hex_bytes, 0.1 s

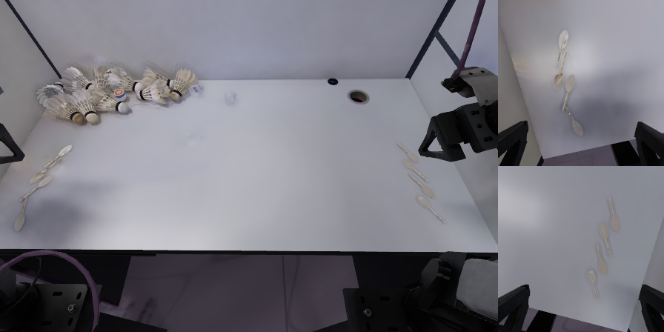R 327 344 279, -9 94 32, 97 1 24, 89. L -426 343 274, 8 95 32, 96 1 -26, 88. Camera 495, -1 82 57, 100 1 0

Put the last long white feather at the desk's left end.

80080080080080080000080180480080080080000B
